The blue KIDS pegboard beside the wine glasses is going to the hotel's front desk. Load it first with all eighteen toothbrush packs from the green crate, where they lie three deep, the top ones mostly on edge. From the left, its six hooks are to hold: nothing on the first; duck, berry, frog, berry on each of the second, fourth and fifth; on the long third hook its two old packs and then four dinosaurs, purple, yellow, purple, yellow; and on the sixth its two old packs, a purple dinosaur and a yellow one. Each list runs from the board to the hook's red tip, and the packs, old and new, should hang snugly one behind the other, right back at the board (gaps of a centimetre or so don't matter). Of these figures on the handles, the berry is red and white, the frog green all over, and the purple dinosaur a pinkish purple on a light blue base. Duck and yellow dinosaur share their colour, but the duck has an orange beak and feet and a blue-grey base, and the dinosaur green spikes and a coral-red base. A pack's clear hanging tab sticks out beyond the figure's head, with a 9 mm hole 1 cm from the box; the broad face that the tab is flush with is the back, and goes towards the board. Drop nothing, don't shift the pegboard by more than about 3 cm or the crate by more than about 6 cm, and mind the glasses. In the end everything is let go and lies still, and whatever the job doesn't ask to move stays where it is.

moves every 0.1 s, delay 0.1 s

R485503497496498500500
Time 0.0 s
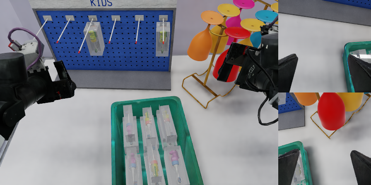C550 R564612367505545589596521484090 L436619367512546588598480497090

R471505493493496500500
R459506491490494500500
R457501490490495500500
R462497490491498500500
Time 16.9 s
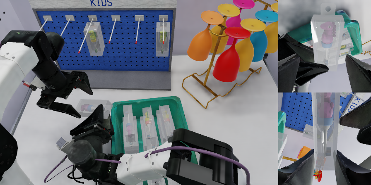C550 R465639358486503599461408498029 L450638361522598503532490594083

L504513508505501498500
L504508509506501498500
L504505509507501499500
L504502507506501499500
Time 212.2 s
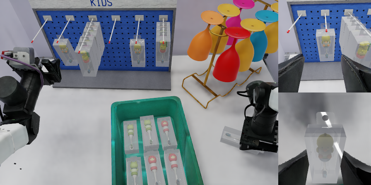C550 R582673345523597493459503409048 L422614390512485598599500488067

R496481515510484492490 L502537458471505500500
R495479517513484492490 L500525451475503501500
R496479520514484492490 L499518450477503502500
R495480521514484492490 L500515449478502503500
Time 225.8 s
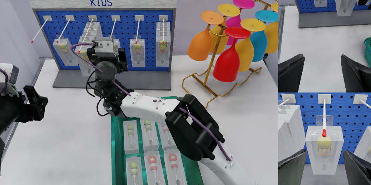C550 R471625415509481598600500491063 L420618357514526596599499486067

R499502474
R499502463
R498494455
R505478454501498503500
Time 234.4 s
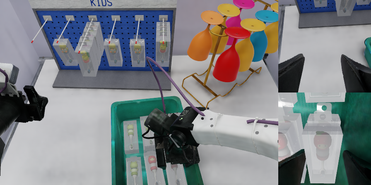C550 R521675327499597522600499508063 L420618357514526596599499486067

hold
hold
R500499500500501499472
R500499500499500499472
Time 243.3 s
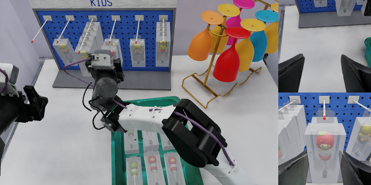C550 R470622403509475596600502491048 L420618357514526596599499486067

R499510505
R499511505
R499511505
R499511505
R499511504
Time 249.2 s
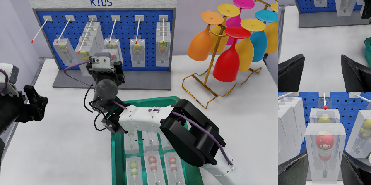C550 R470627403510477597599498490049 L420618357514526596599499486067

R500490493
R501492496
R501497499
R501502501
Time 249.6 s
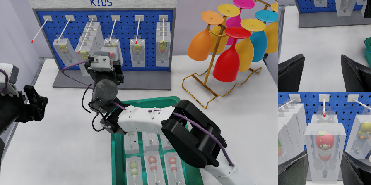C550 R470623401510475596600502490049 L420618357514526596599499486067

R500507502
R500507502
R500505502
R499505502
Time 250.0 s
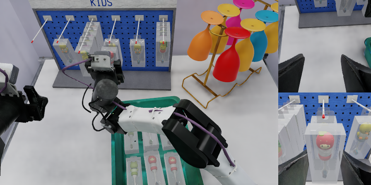C550 R470624401510476596600501490049 L420618357514526596599499486067

R499504501
R499504501
R499504501
R499504501
R498505503
R498505506
R498505505
R497504504
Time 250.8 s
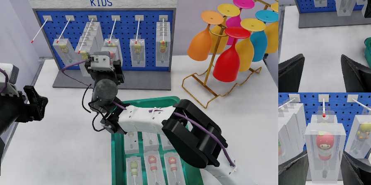C550 R470624401510476597600500490049 L420618357514526596599499486067

R497503504
R498503504
R498502504
R498502504
R498502504
R498502504
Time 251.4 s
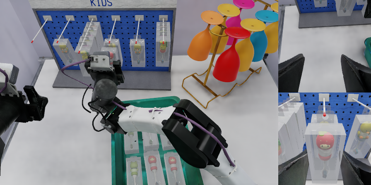C550 R470624401510476597600500490049 L420618357514526596599499486067

R498504504
R499504503
R500503502
hold
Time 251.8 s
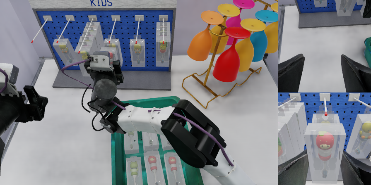C550 R469625402509476597600500490049 L420618357514526596599499486067

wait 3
R501499502
R502499505
R502499506
R501499505
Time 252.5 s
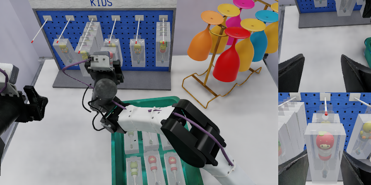C550 R470625403509476597600500491049 L420618357514526596599499486067

R500499503
hold
R498502500
R498502500
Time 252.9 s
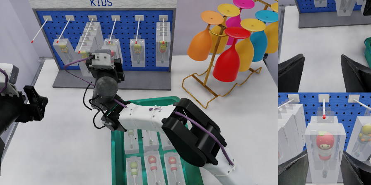C550 R470625404509476597600500490049 L420618357514526596599499486067

R499502500
hold
hold
hold
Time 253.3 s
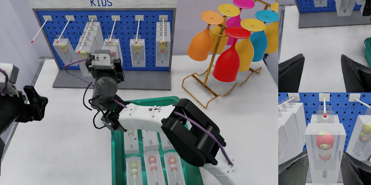C550 R470625404509476597600500491049 L420618357514526596599499486067

hold
R500500502
R500499505
R500499505
R501500504
R502501503
R502501503
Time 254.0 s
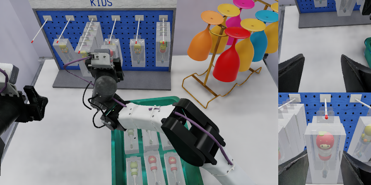C550 R470625405509476597600500491049 L420618357514526596599499486067

R502501502
R502501502
R502501502
R501501502
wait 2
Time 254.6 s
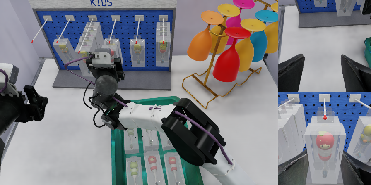C550 R470625405509476597600500490049 L420618357514526596599499486067

hold
hold
R500498499
R500498499
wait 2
R499500504
R499501508500499500490
R499502513
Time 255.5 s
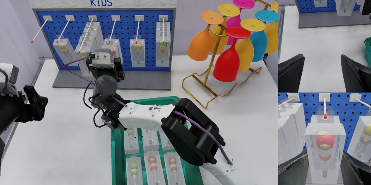C550 R470625406509476597600501491049 L420618357514526596599499486067

R500504516
R501505517
R501505514
R501504511
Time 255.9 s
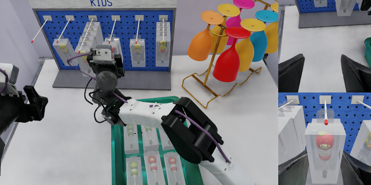C550 R470625410509476597600501491049 L420618357514526596599499486067

R501502510
R501501510
R502501511500501500490
R502503508
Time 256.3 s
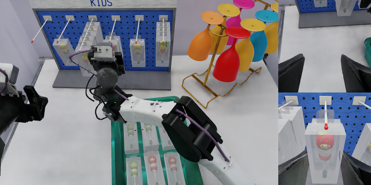C550 R470625413509476597600501491049 L420618357514526596599499486067

R501503506
R501502503
R501501501
R501502501
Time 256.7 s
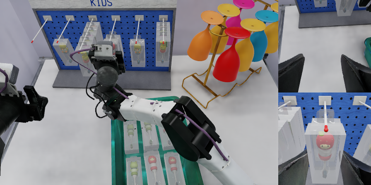C550 R471625414509476597600501491049 L420618357514526596599499486067

R501502501
R501502501
R501502501
R501502501
R501502501
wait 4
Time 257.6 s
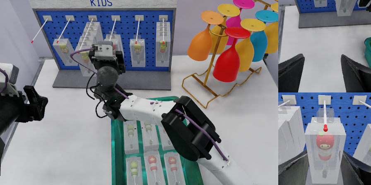C550 R471625414509476597600501491049 L420618357514526596599499486067

hold
R500500499500500500518
R500499499500500500518
R500500499500500500516
hold
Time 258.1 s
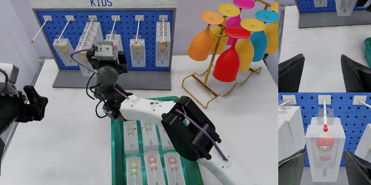C550 R471625414509476597600501491066 L420618357514526596599499486067

hold
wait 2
R499500487
R499501475
R498501464
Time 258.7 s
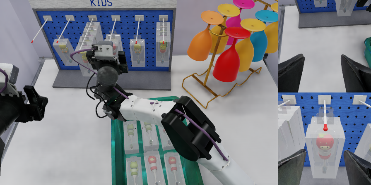C550 R471631413509478597599498490066 L420618357514526596599499486067

R499492455
R506473450502500505500
R516462451502500507500
R531460460500501508500 L513506496495499500500
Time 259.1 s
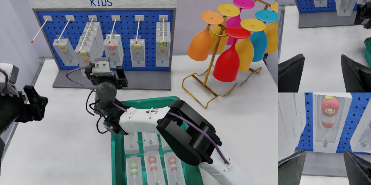C550 R470635402506481598599492493066 L420618357514526596599499486067

R539463468498501508500 L526511492490498500500
R544471475496501508500 L538517487486496500500
R533480482496501507500 L525514488487494499500
R535487484494500505500 L517512487487488500500
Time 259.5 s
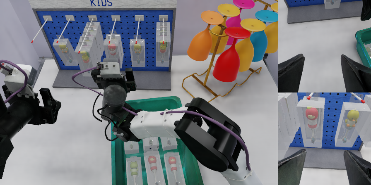C550 R480627393506484598600497494066 L434623354522536591597499477067

R538492485493500503500 L513512487486485500500
R546498483490500500500 L525513486485487500500
R536492487493500502500 L518511488487489500500
R534489486493499503500 L512513489487485501500
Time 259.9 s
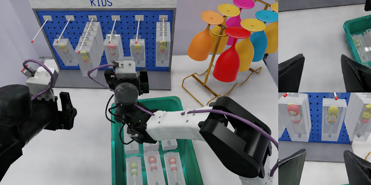C550 R492624388507491599600498493066 L444628350517549585598497482067

R535494484492498502500 L513513488487485501500
R541503481490498499500 L524512486486487500500
R534501485492499499500 L519507489490489500500
R535498485492499500500 L516508489489487500500
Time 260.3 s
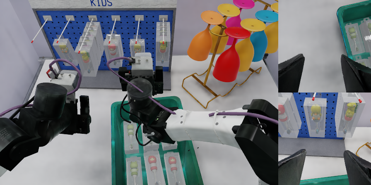C550 R501623384506498600600498494066 L453632347513560579599497486067

R535501483491498500500 L518510488488487500500
R542506480489498499500 L527511486486489500500
R536503484491499499500 L521509488489491501500
R536502484491499500500 L519511487489490501500
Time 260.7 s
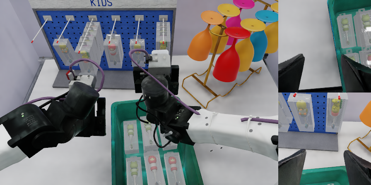C550 R512620379503505600600499497066 L463637343508572569600497493067

R536507483490498499500 L520510486489490501500
R542512480488498497500 L529511485487490501500
R535509483490499498500 L521509488489492502500
R534506482490499499500 L521510487488492502500
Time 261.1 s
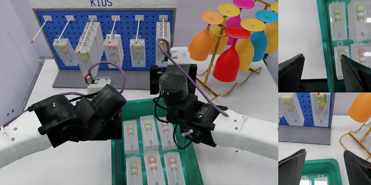C550 R522620375502512599600499498066 L472641340504578562600497497067

R535509481489498499500 L522510484487492501500
R542513479488498497500 L532512482485493500500
R535511482490499498500 L525511483487495501500
R533510482490498498500 L524513482486495501500
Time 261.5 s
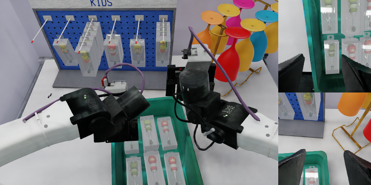C550 R532618370501519598600500499066 L482645337501585552600497503067

R533512482489498498500 L524512481485494502500
R540514480487498497500 L532512480483494501500
R533511482490498498500 L525511482486496502500
R532511480490497498500 L521513481486496503500
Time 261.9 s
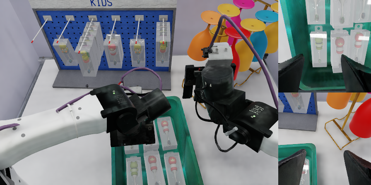C550 R543617366501527596600500499066 L493649334500591541600497507067

R532513480488496498500 L520513480486496503500
R539514479486497497500 L526514480485495502500
R529511482489497497500 L518512483488496503500
R527507481490496497500 L509514484490497503500
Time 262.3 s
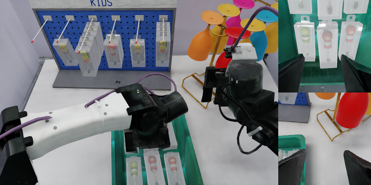C550 R555619361501536593600501499066 L502654331499595530599497510067

R527503481491494498500 L503514487492497503500
R534499481491495498500 L503516489494498503500
R528494484494496499500 L501516490495499504500
R518494485495494499500 L500517492496499504500
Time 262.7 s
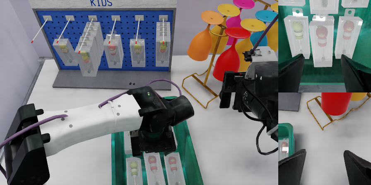C550 R566620356501544590600501498066 L504658329498597525599499512067

R512497487495493498500 L497515493497499503500
R514498489495494498500 L495516494498499503500
R514497490496495498500 L492517493498499504500
R510495492497495499500 L492516493498500504500
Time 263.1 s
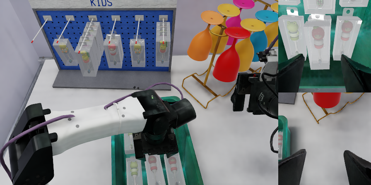C550 R571621353498550586600501501066 L505661328499597524599498512067

R507494493499495499500 L493513494498500504500
R506493494499496499500 L493512494498500504500
R506493495500496498500 L492512494498500504500
R506493495500497498500 L491513494498500505500
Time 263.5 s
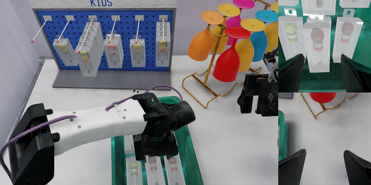C550 R573621351496553585600502503066 L505663329500597524599497512067

R507493496500497498500 L490513493498500505500
R504494497 L491511494498500505500
R502493499 L491510494498500505500
R499493500502498499500 L491508494498500505500
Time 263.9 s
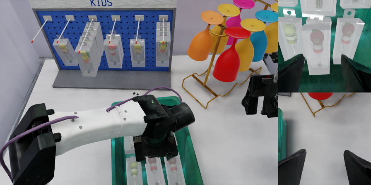C550 R575621349496554584600502504066 L505664329500597524599497512067

R500493500503499499500 L490508493498500506500
R500492500503499498500 L490508493498500506500
R501492501503499498500 L490507493498500506500
R501494501 L491505494499500505500
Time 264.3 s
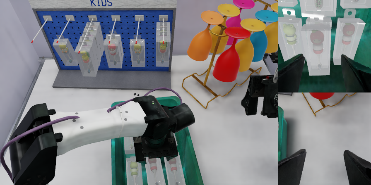C550 R575621349495554584600502505066 L505665328499597523599498512067

R501495501 L493502497499499503500
R501497501 L494500499
R501498501 L496499500
R500498501 L498498501
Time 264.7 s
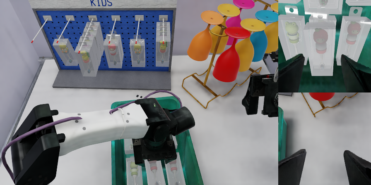C550 R575620349495554584600500506066 L504666327497597522599501512067

L499498502
L500498502
L500498503
L500498503
L501498502
L501498501
L501498501
L501498501
L501498501
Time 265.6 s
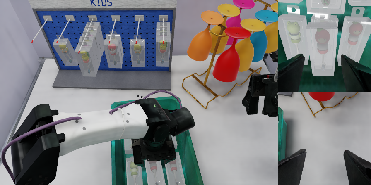C550 R575619350495553585600500506066 L503667327496597522599502512067

L502500501
L502503501
L502508501
L500513500
L500516500
L502516501
L505514502
L505513502
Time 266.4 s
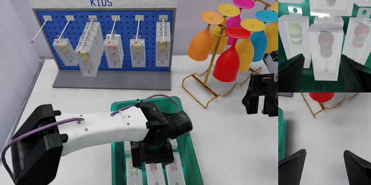C550 R575619350495553585600500506066 L502671326495597522599502512067

L505514502
L503515502
L503513502
L503511502
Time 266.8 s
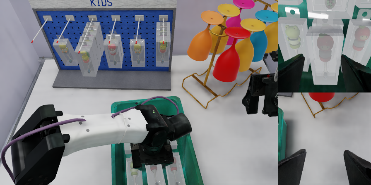C550 R575619350495553585600500506066 L502673326495597522599502512067

L504509501
L503508501
L502507501
L502508501
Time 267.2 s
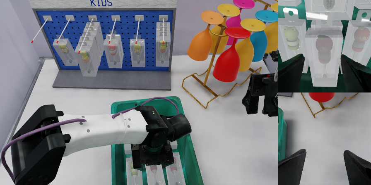C550 R575619350495553585600500506066 L502673326496597523599501512067

L502507501
L502507501
L501505501
L500503500
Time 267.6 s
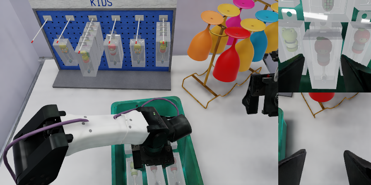C550 R575619350495553585600500506066 L503675327496597522599501512067

hold
hold
hold
hold
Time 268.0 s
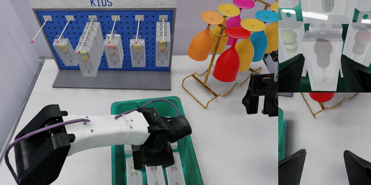C550 R575619350495553585600500506066 L503675327496597522599501512067

R500500500500501500496 L500499500500500500469
L500499500500500500469
L500499500500500500477
L500499500500500500488
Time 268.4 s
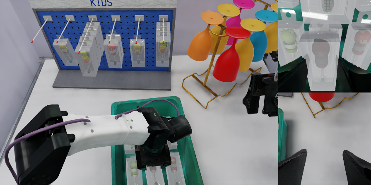C550 R575619350495553585600501505062 L503675327496597523599501512048

L500499500500500500489
L500499500500500500489
hold
hold
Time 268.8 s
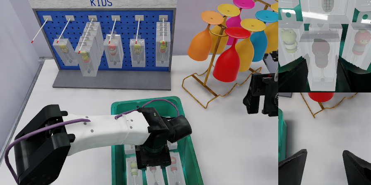C550 R575619350496553585600500505062 L503675327496597523599501512047

L497489498499500502490
L495479496498500503490
L495466496
L498455498
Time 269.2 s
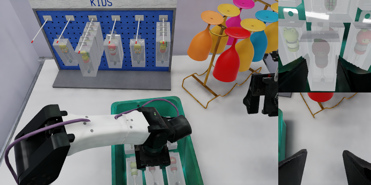C550 R575619350496553585600500505062 L502673326494597521599504512047

L496448502502501500490
L492443505505503500490
L490452505505503500490
R488508495495499500500 L483456509507504499490
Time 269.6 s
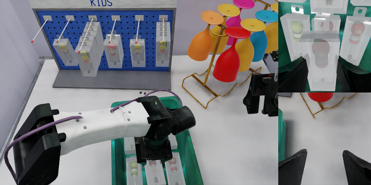C550 R575619350496553585600500505062 L502661327493597524599504512047

R476516490490500499500 L476462513508505500490
R466523485485500498500 L470463518510505500490
R478522485486503497500 L474470517509504500490
R484527484484507496500 L469473518510505501490
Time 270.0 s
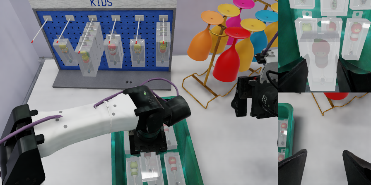C550 R563621348489557581599500513062 L497653331496595531600501510047

R485531483482508495500 L464477518511507503490
R478532480480507495500 L457477521513508505490
R484526483484506495500 L466479519511507503490
R487526483484508494500 L469477521514507502490
